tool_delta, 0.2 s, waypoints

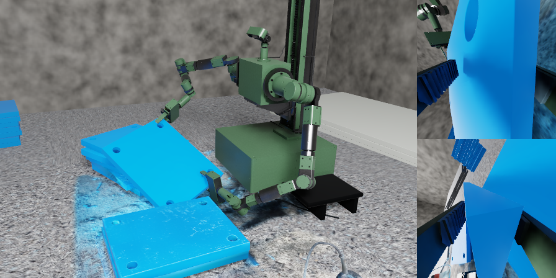R -289 641 2019, -66 48 -58, -5 74 67, 53. L -21 868 1752, -50 4 87, 19 98 7, 83. Camera 965, 0 34 94, 100 0 0

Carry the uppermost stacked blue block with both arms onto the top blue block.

R500499501501500501458 L501497500501501499499
